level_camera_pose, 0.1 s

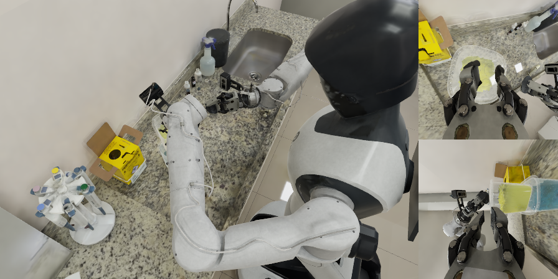R -6 706 679, -98 3 -20, 3 100 0, 14. L -129 691 623, -27 70 67, 72 -31 62, 31. Camera 996, 0 80 60, 100 0 0
R499677420402503480503600500014 L468673406473570567572469562031

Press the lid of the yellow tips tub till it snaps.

R500674420401504484504600500014 L468672406474570566572469562031
